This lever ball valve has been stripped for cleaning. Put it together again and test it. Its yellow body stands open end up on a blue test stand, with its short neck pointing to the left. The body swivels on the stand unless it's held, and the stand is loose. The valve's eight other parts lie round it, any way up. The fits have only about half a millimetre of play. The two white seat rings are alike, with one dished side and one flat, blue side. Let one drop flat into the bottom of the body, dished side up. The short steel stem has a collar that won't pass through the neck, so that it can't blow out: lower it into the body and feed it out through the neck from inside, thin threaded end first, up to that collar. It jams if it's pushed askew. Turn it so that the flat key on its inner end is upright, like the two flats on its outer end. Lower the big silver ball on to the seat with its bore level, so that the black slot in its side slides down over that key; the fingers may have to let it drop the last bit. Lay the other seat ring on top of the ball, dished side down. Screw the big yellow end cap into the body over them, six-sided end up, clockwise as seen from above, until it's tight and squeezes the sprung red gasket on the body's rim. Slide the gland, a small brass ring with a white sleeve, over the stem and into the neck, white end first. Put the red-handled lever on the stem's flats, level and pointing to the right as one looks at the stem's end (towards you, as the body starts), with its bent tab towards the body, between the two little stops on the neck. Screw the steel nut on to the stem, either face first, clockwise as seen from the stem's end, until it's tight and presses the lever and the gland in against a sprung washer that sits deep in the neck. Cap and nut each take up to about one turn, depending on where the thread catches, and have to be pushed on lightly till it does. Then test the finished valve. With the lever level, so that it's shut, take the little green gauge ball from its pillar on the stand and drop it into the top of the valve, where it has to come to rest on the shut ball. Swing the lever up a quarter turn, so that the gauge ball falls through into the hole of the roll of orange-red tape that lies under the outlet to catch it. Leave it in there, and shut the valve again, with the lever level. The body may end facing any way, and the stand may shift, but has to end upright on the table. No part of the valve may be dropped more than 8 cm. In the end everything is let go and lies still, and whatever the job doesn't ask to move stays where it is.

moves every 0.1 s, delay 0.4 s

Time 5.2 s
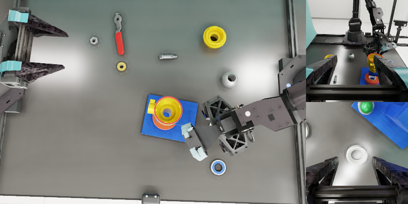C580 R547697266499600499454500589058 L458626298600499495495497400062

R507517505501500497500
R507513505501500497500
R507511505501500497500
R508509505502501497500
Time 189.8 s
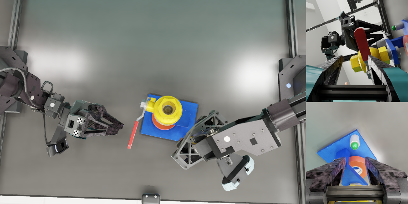C580 R526684259490599511432501427034 L481668260593498465512595528043

L496510498490499505500
L495509497490499505500
L497508500493499504500
L498505502497499502500
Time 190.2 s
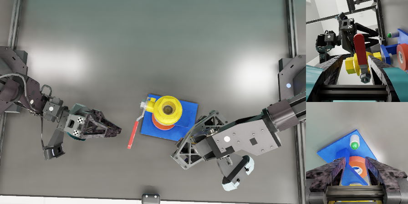C580 R526684259490599511432501427034 L480669259594499465507598517043

L499504504
L500504504
L500504504
L500504504
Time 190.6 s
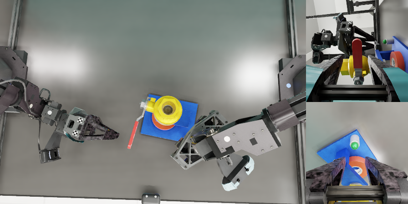C580 R526684259490599511432501427034 L479671257593499465504600509043

L500503504
L499503503
L499502503
L500501502
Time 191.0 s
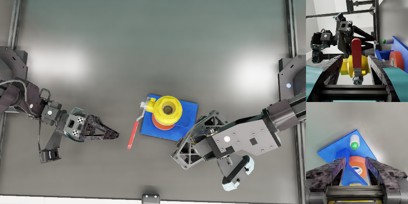C580 R526684259490599511432501427034 L479671257594499465504600509043

hold
hold
hold
hold
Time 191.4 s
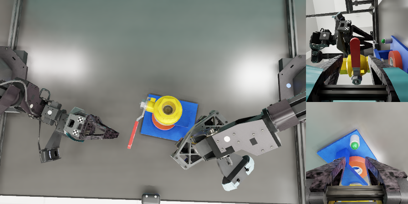C580 R526684259490599511432501427034 L479672258594500465503600508043

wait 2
R501510500 L507499496498498501500
R501518500501499501500 L514498493497496502500
R502519501 L514496492497497501500
R503518500 L514494490497498500500
R503516500 L515493490497498499500
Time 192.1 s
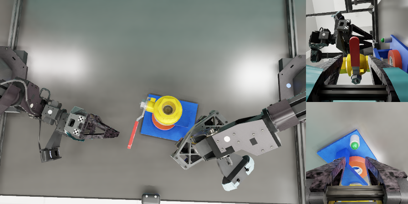C580 R526684259490599510432501427034 L479672258594501466502600508043

R503515500 L515493490496498499500
R503510501 L509495491497499499500
R503510500 L508497492
R502511500 L508497492
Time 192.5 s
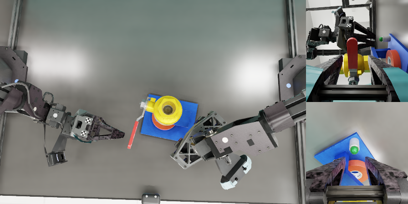C580 R525689259488599511432500426034 L484672257596502471499600506043

R502512500 L510496492499500499500
R503509500 L510497492
R503507501 L511497493
R503505500 L509497493
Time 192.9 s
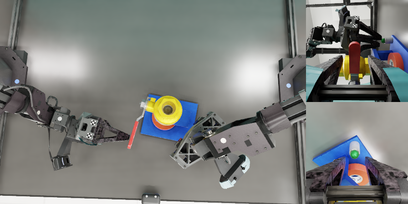C580 R526692259488599511432500426034 L487671256596502472499600504043

R503505500 L506497495
R503504500 L504497496
R503504500 L503496496
R502503500 L503496496
